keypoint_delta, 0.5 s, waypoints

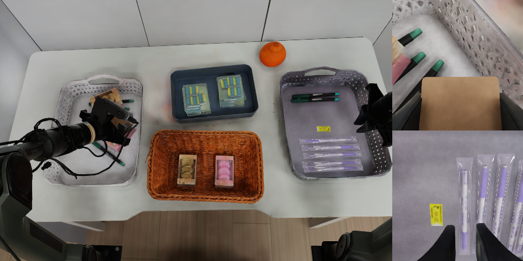R 400 757 331, -17 99 0, 3 1 -100, 15. L -265 790 373, 35 76 54, 83 2 -56, 51. Camera 864, -5 92 40, 100 6 0

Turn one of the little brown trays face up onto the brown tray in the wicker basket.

R499499500502501496501501505 L498495501489501507502499497
